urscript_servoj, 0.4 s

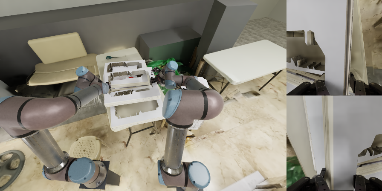R joints 87 -63 93 -136 -66 -7, 703 -93 141, 26 39 -88, -19 92 35, 53. L joints 86 -73 107 -138 -107 -19, 615 321 138, 22 -31 -92, -19 91 -35, 52. Camera -74 -39 958, 62 4 -79, 3 -100 -2
servoj([1.5237, -1.0913, 1.6251, -2.3650, -1.1525, -0.1154]) # right
rq_move(100) # right
servoj([1.5085, -1.2692, 1.8654, -2.4170, -1.8690, -0.3250]) # left
rq_move(103) # left

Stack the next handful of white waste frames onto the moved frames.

servoj([1.5028, -1.1544, 1.7169, -2.3823, -1.1435, -0.1445]) # right
rq_move(218) # right
servoj([1.4751, -1.3503, 1.9750, -2.4750, -1.8556, -0.3683]) # left
rq_move(219) # left
